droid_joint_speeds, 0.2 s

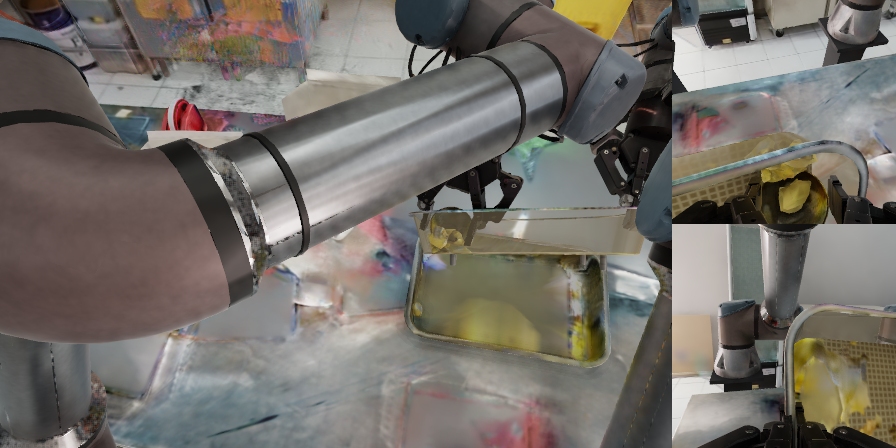R joints 79 -42 56 -30 -88 0, 487 -250 200, -93 21 -29, 21 98 3, 4. L joints 47 -63 75 -73 -105 -23, 436 -16 202, -52 14 -84, 26 97 -1, 56. Camera 71 5 769, 52 19 -83, 20 -97 -9

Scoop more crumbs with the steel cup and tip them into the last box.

[0.01, 0.05, -0.06, 0.07, 0.00, 0.01, 1.00, 0.02, 0.05, -0.06, 0.08, -0.03, 0.04, 0.81]
